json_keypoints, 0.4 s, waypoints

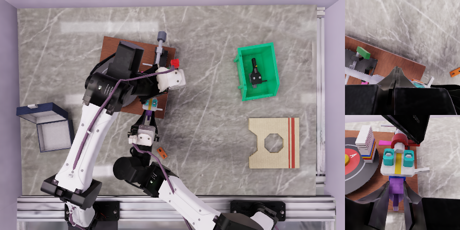R 366 81 125, 98 -14 -13, -14 -99 0, 20. L 434 37 162, 4 -68 -74, -97 -19 12, 0. Camera 359 1 856, 0 1 -100, 0 -100 -1
{"right": {"points": [248.2, 97.5, 140.2, 368.8, 101.0, 124.7, 363.3, 61.2, 124.6]}, "left": {"points": [429.2, 118.6, 250.7, 424.4, 35.5, 163.6, 443.9, 39.3, 161.3]}}

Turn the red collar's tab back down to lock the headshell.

{"right": {"points": [241.5, 99.4, 143.2, 363.6, 110.7, 128.9, 355.2, 53.6, 128.3]}, "left": {"points": [428.3, 122.9, 267.0, 423.7, 40.1, 179.7, 443.2, 44.0, 177.3]}}
